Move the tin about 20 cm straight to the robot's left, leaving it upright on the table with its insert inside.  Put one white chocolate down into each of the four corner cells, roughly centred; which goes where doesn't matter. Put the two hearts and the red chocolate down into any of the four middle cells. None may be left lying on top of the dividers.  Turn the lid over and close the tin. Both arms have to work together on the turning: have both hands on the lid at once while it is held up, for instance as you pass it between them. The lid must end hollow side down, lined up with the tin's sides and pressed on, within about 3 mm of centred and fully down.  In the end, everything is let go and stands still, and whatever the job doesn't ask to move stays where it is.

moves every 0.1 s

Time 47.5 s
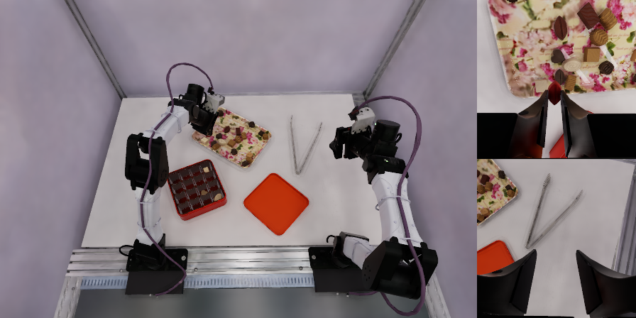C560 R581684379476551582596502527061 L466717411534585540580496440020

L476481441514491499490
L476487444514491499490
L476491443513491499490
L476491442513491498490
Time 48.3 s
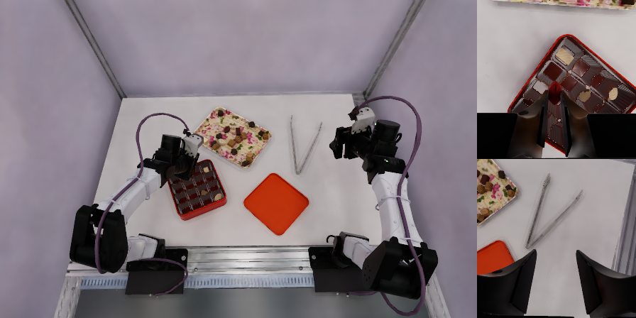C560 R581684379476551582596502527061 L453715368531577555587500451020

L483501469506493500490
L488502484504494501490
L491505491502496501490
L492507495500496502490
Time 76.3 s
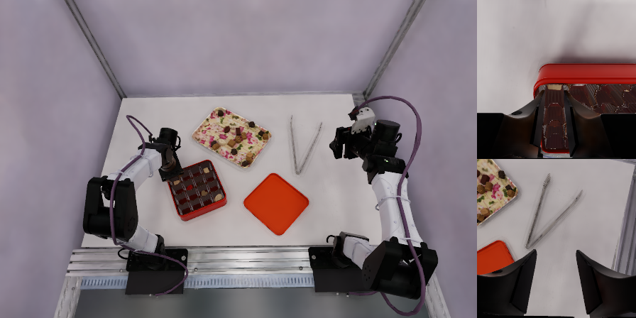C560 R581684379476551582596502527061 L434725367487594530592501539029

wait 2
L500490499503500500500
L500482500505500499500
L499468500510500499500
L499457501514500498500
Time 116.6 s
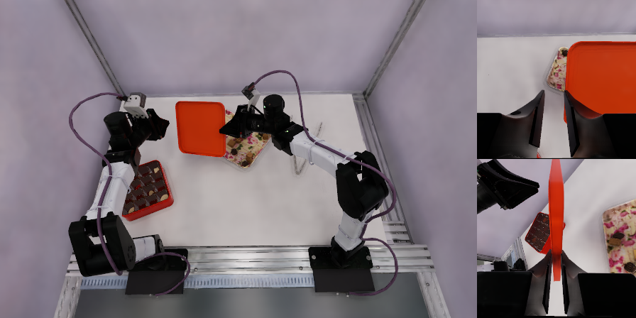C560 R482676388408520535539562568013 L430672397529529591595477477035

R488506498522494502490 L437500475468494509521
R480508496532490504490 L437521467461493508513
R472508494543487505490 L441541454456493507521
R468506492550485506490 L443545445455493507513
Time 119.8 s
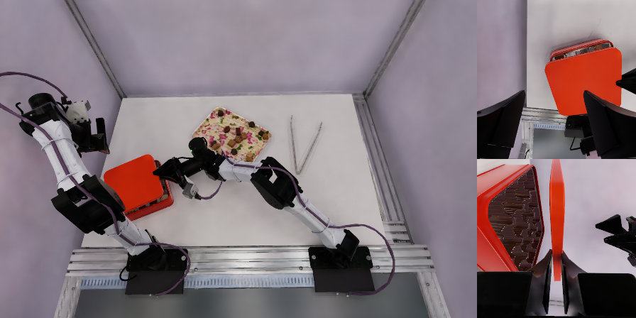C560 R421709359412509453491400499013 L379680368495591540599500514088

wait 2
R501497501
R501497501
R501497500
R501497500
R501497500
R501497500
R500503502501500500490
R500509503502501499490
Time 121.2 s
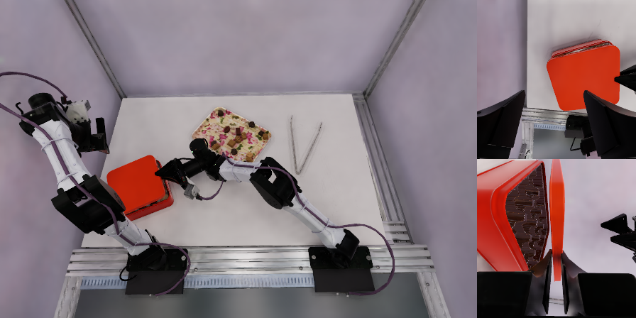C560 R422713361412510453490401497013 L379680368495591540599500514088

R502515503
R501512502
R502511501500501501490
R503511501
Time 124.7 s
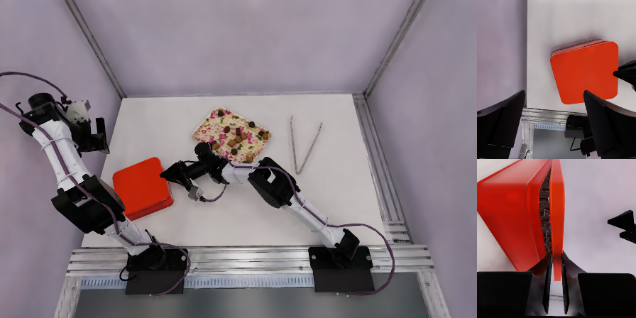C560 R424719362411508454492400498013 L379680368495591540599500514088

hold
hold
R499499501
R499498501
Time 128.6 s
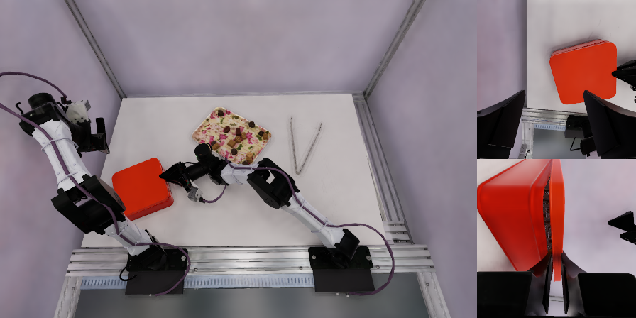C560 R423720362412508454493400498013 L379680368495591540599500514089

R500496499499499500514
R500495499499499500508
R500495500500500500508
hold
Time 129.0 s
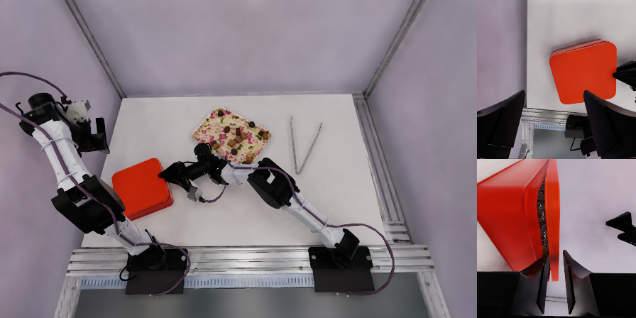C560 R423719361412507454493400498022 L379680368495591540599500514089

hold
hold
hold
R505499503 L505506498499498500500
R510499505 L510512496498497500500
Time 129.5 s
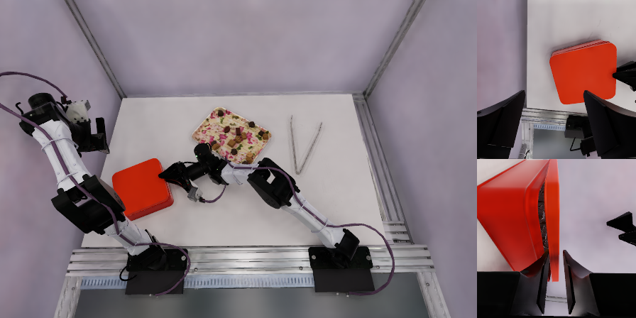C560 R424719361412508454492400498022 L379680368495591540599499515089

R514499507 L522527490495493499500
R516498509 L532537483492490498500
R518497511 L543543479490487499500
R521495514 L545544479490484501500
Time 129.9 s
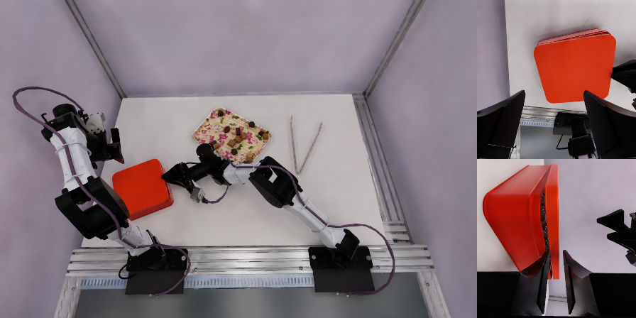C560 R427719360412509453490401500022 L390693364497595530598496521089

R529491519501499503513 L542545480491483501500
R536486522502499503513 L538545481491482502500
R536482521503499504515 L527534486494484502500
R532479519504499505507 L519526489496486503500
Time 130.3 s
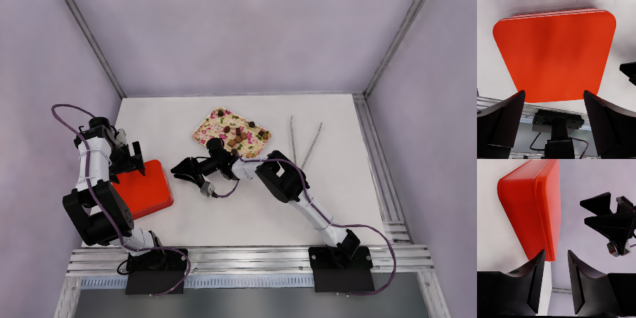C560 R436717366412509454489401502037 L402707358497598519594497533089

R520484512504498505505 L509513493499490503500
R511492505503498504500 L503505495500493504500
R506500502502498503500 L501500495500496504500
R505502501 L501500494500498503500
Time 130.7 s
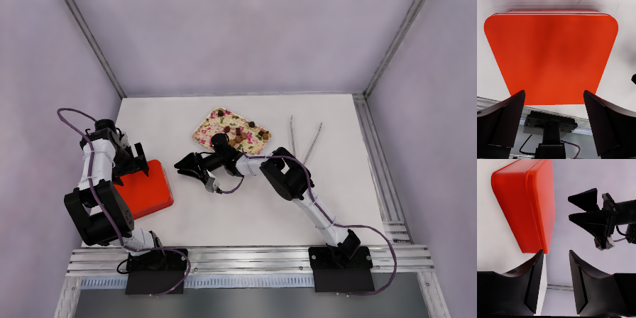C560 R439714367412508454491400500040 L404709359495598519592497539089

R504501502502499502500 L502500493499499503500
R503500503502499502500 L502500493
R503501503 L502500493
R503501504 L501501494
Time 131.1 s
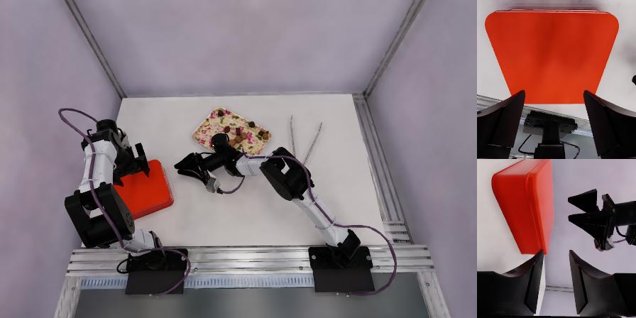C560 R439713367412507453492400499040 L404709358493598519592499539089

R502502504 L500502496
R501503503 L500502498
R500503501
R499504500
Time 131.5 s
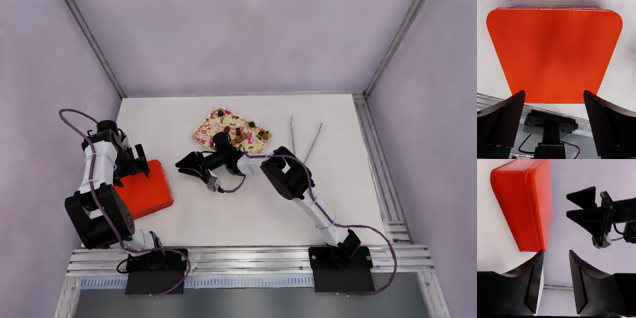C560 R440713368412507453493400498040 L404709357492598518592500540089

R499504500
R499504500
R499504500 L501508499
R499504500 L501516500
R499503500 L501526501
R499503500 L500531504
R499503500 L499529507
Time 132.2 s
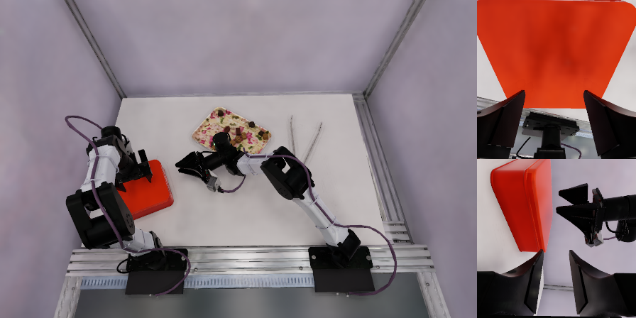C560 R440713368412507453493400498040 L405716355493598516592501539089

R499503500 L498526509
R499503500 L497522510
R499503500 L497520510503499500500
R499503500 L499515508
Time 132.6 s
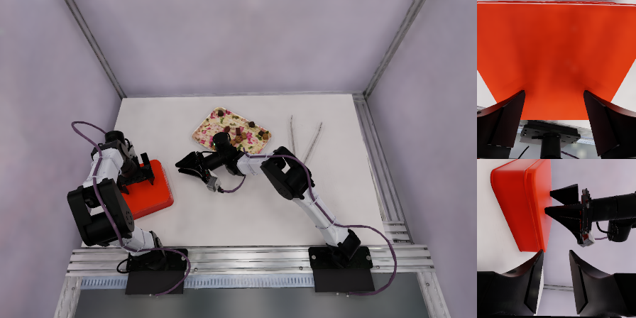C560 R440713368412507453493400498040 L405721356492598517592500539089

R499503500 L500512507
R499502500 L500511507
L500511507
L500502506
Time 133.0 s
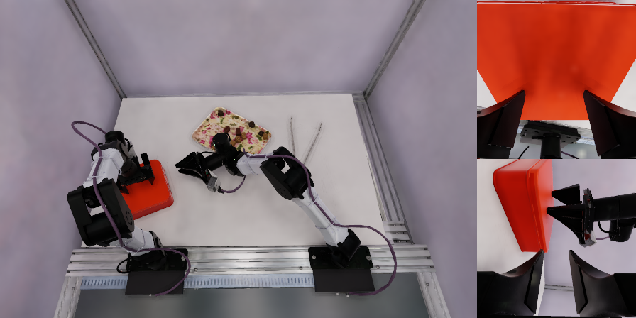C560 R440714368412507453493400499040 L405721356492598517592500539089

L500492506
L500472507
L500453507
L499445507
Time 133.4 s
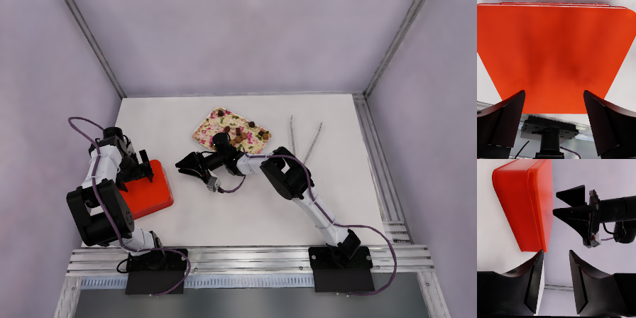C560 R440714368412507453493400499040 L404715357492598517592500540089

L500449503
L502468496
L503483494
L502490496
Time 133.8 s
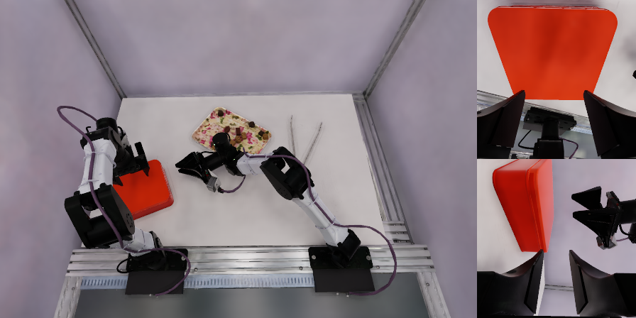C560 R440714368412507453493400499040 L405707357492598517592500540089

L501492500
L500491503
L499492504
L499494503
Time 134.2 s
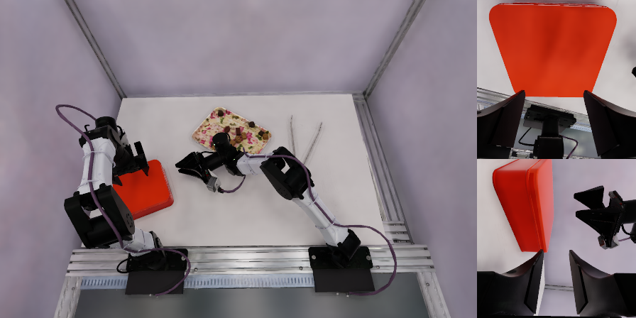C560 R440714368412507453493400499040 L405705357492598517592500540089

L500497502
hold
hold
hold
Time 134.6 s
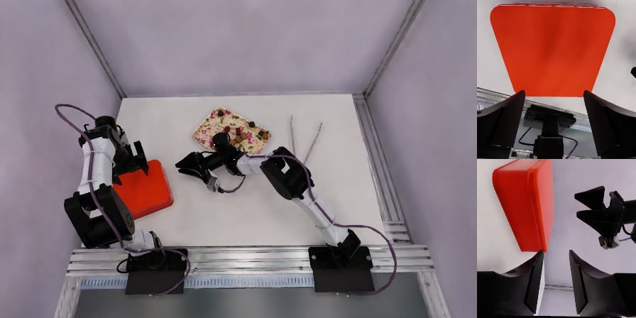C560 R440714368412507453493400499040 L404705357492598517592500540089

hold
hold
hold
hold
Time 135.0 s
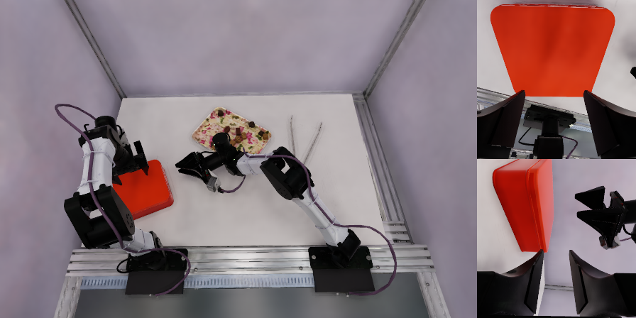C560 R440714368412507453493400499040 L405704357492598518592500540089

hold
hold
hold
hold
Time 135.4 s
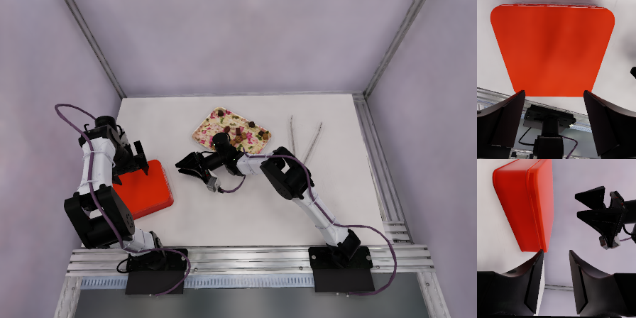C560 R440714368412507453493400499040 L405704357492598518592500540089

done
